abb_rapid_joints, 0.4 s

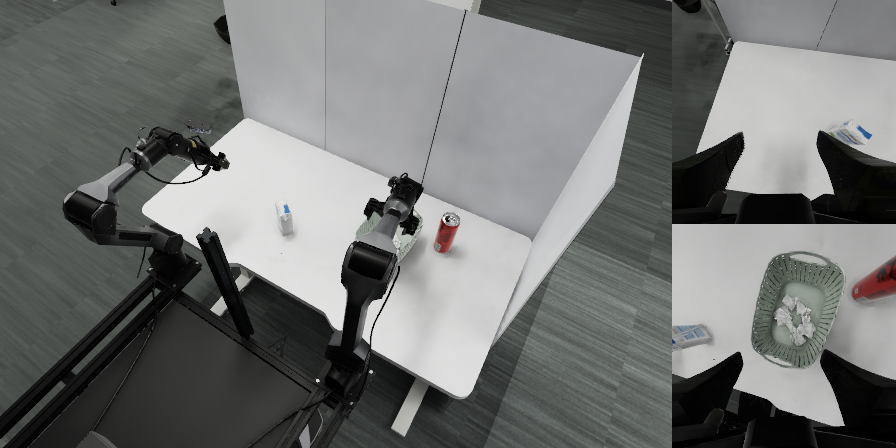R joints 9 98 -82 13 64 -7, 377 -204 186, 19 25 -95, 20 -96 -21, 99. L joints 5 55 -48 0 50 1, 258 333 248, 57 6 -82, 15 -99 2, 89. Camera -326 -486 1149, 51 33 -79, 54 -84 0
T_ROB_R: MoveAbsJ [9.2,98.3,-82.1,13.4,64.2,-7.0], vmax, fine, tool0;
T_ROB_R: g_MoveTo 99.4;
T_ROB_L: MoveAbsJ [5.2,54.9,-47.6,-0.4,50.1,0.9], vmax, fine, tool0;
T_ROB_L: g_MoveTo 88.9;

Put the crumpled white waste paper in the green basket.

T_ROB_R: MoveAbsJ [9.0,97.6,-82.0,12.9,64.6,-7.2], vmax, fine, tool0;
T_ROB_L: g_MoveTo 89.5;
